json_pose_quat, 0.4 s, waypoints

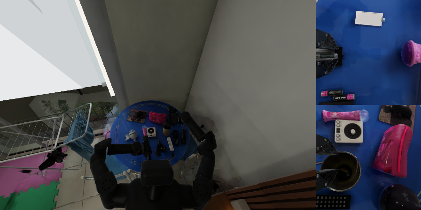R 582 -100 202, 28 18 -94, 13 -98 -15, 28. L 350 82 20, 6 1 -100, 20 -98 0, 19. Camera -54 -2 1260, 65 0 -76, 2 -100 2
{"right": {"position": [0.582, -0.100, 0.202], "rotation": [0.086, -0.984, -0.052, -0.145], "gripper": 0.028}, "left": {"position": [0.350, 0.082, 0.020], "rotation": [0.002, -0.995, -0.100, -0.030], "gripper": 0.019}}

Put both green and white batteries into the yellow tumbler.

{"right": {"position": [0.501, -0.083, 0.220], "rotation": [0.318, -0.921, 0.079, -0.209], "gripper": 0.044}, "left": {"position": [0.350, 0.082, 0.044], "rotation": [-0.025, -0.993, -0.108, -0.039], "gripper": 0.000}}
